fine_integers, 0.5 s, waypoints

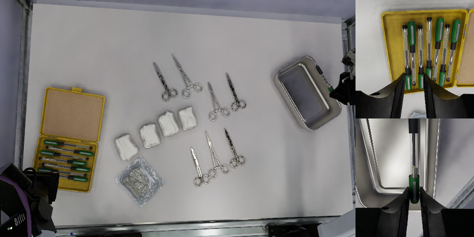R 468 -415 99, 36 21 -91, 49 -87 -1, 13. L 209 459 89, 22 34 -91, 97 -18 16, 25. Camera 303 199 850, 10 -13 -99, -1 -99 13
46809,-41533,9867,-28648,-7499,-6213,1341,20942,45942,8886,-22425,-19290,-6013,2491

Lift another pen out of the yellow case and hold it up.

46808,-41532,9867,-28651,-7487,-6219,0,20973,46105,5254,-22619,-19434,-4077,2616
